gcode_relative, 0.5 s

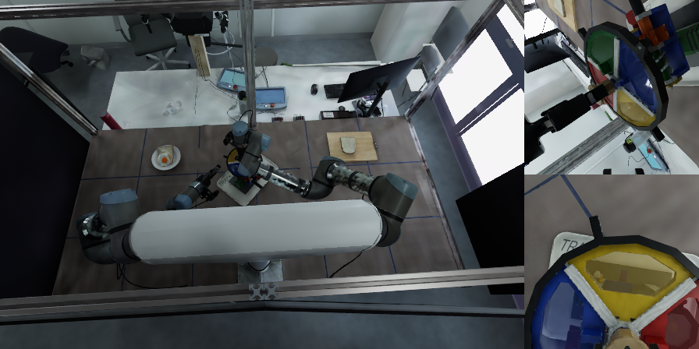R 552 54 295, 2 0 -100, 84 -55 2, 42. L 457 198 366, 78 -47 -41, -5 61 -79, 22. Camera -192 -6 1651, 42 -3 -91, -7 -100 0

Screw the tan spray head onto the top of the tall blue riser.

T1 G91 G1 X0.3 Y0.2 Z0.8 A0.3 B0.0 C-20.9 S3.2
T2 G91 G1 X0.0 Y0.0 Z0.0 A0.0 B0.0 C0.0 S21.5
